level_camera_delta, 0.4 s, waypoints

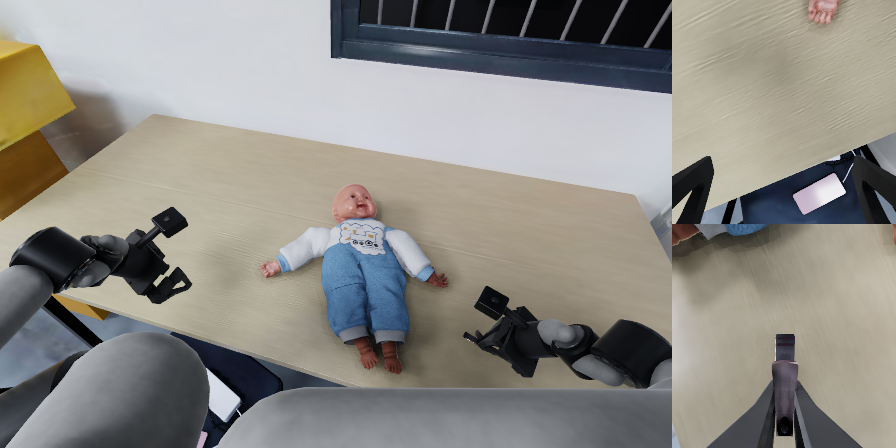R 288 612 280, -39 86 33, 61 -3 80, 11. L -317 526 386, 23 87 43, 75 12 -65, 89. Base. Camera 691, 0 71 70, 100 0 0

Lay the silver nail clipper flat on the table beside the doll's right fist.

R496476490498499500497 L500500500501500500500 B500500500
